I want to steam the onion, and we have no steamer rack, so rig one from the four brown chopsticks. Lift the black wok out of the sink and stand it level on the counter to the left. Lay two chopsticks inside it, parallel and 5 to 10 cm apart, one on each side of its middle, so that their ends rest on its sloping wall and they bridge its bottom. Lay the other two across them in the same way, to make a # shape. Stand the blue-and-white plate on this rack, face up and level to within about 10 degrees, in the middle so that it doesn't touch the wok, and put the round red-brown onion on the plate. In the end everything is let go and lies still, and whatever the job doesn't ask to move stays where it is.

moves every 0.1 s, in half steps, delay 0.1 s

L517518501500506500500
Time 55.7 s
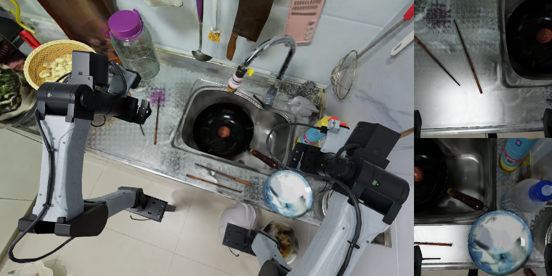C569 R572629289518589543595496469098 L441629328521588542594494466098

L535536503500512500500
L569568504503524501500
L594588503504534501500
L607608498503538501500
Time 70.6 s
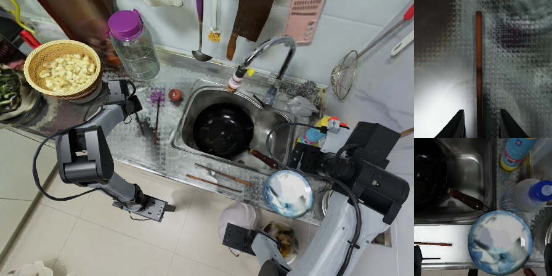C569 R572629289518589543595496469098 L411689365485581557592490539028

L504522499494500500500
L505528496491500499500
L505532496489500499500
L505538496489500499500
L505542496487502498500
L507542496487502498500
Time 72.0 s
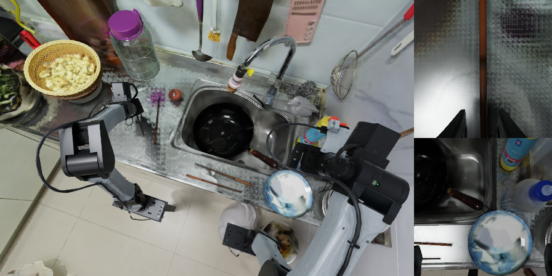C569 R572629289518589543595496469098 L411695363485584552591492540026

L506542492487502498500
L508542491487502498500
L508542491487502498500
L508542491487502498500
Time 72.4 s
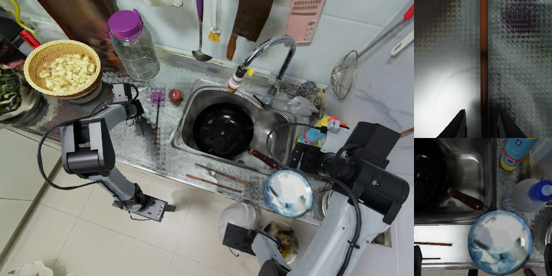C569 R572629289518589543595496469098 L411698363485586549591493540026

L508542491487502498500
L508542491487502498500
L508540491489502497500
L508540491489502497500
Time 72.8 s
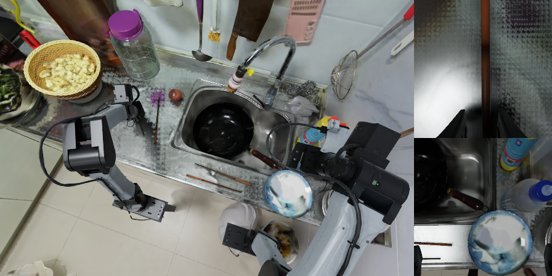C569 R572629289518589543595496469098 L411701362485587547591494540026

L507542489487502498500
L500500500500500500500
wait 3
L500502500500500500474
L500502500500500500474
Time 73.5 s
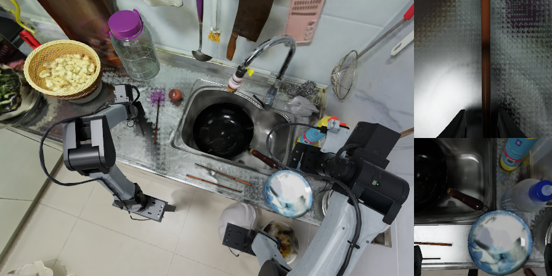C569 R572629289518589543595496469098 L411701362485587547591494540017

L501502497498500501493
L501502497498500501495
L502502499500500500495
L502502499500500500495
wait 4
R493520511499492498500 L501478504506500500495
R486540521499482498500 L501454508513500500495
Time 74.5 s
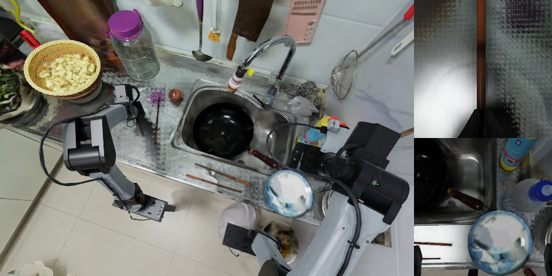C569 R573630289518589543595496469098 L411701362485587547591494540006

R478576537499466496493 L497426509518502503495
R469598546498454494493 L495408510520504502495
R463614552498442494492 L480408477511512501495
R461620553498438494495 L464410449504520501495
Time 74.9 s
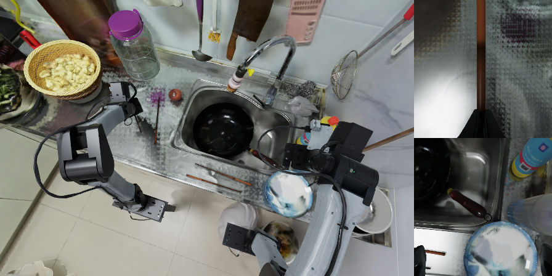C569 R571644296514589544598493484091 L410690362484583554591492540006

R461622555498434494492 L451410434500530500495
R459630556496434495495 L451412430497540499495
R459632556496432495493 L451416436497548499495
R459632554498432494495 L449408447502554499495
